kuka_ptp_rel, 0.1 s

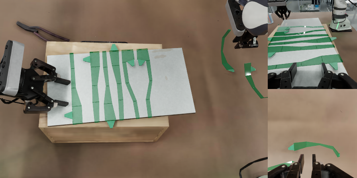R joints 28 8 -19 -134 4 141 -91, 509 -451 127, 0 0 -100, 99 11 0, 22. L joints -54 -13 8 -157 -106 142 139, 268 111 229, -2 -86 -50, -100 2 0, 57. Camera 0 1 917, 38 -10 -92, -2 -100 10

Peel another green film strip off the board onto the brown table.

R: PTP_REL {A1 0.98, A2 -2.05, A3 0.11, A4 -0.50, A5 -1.24, A6 -0.97, A7 2.52}
R: GRIP(30.6)
L: GRIP(56.3)
